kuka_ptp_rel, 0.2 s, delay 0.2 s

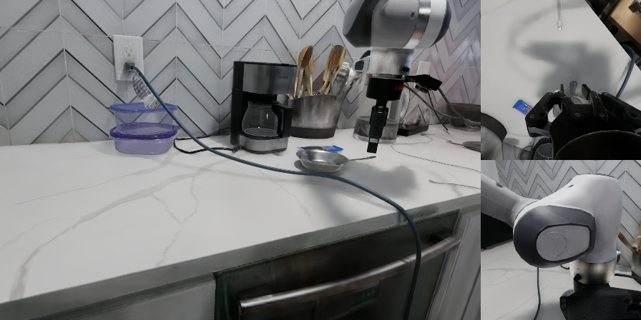R joints -13 7 -24 -117 5 124 -72, 470 -337 74, 0 0 -100, -53 85 0, 45. Camera 52 334 250, 79 -53 -31, -54 -84 6

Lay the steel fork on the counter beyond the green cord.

PTP_REL {A1 0.06, A2 0.03, A3 -0.03, A4 -0.12, A5 0.04, A6 0.15, A7 -0.01}
